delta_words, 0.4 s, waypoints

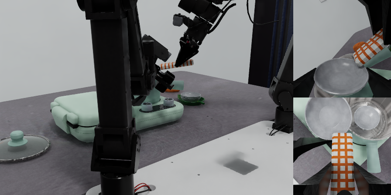R 97 161 961, -50 87 6, 11 -1 99, 33. L 9 169 942, 12 2 99, 81 57 -11, 77. Camera 361, 0 27 96, 100 0 0

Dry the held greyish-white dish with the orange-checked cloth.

R right 8 up 13 near 2 tipright 1 close 12 L left 1 tipaway 0 close 12
